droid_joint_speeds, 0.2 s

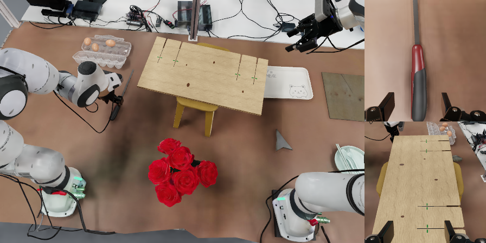R joints -1 -15 1 -113 40 102 -88, 501 -362 508, 10 64 -77, 99 -15 0, 70. L joints -5 3 -15 -156 8 166 -16, 410 377 84, 13 -3 -99, -19 -98 1, 64. Camera -206 -18 1196, 44 3 -90, 9 -100 2

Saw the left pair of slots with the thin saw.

[0.00, 0.00, 0.00, 0.00, 0.01, 0.01, -0.01, 0.20, -0.16, 0.35, 0.25, 0.13, 0.42, 0.21, -0.33, 0.28]
